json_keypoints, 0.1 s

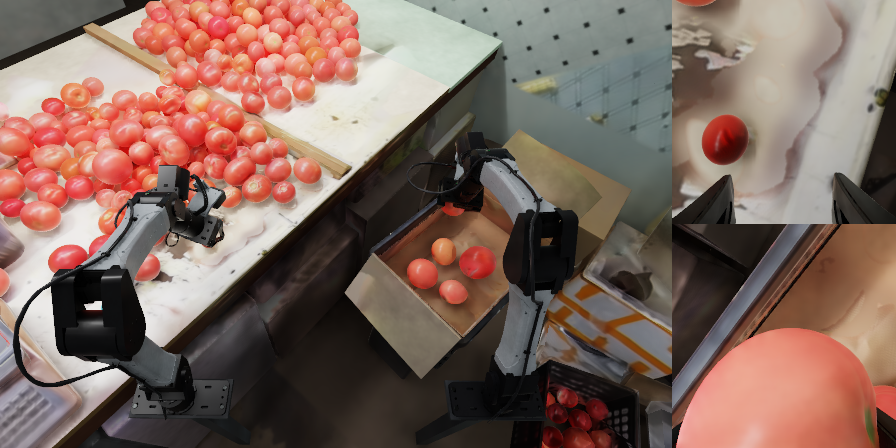R 471 -302 94, 27 2 -96, -15 -99 -6, 64. L 356 318 119, 37 -19 -91, -38 -93 4, 50. Camera -165 27 923, 57 -2 -82, 0 -100 2
{"right": {"points": [438.9, -304.5, 209.6, 477.4, -260.8, 96.5, 464.5, -343.4, 91.3]}, "left": {"points": [311.2, 340.4, 228.0, 342.4, 285.5, 120.1, 368.8, 350.3, 117.5]}}

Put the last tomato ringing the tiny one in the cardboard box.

{"right": {"points": [443.3, -330.5, 195.6, 478.7, -295.6, 79.0, 465.0, -376.2, 79.4]}, "left": {"points": [310.9, 362.3, 231.4, 342.8, 313.4, 121.0, 366.6, 378.4, 120.8]}}
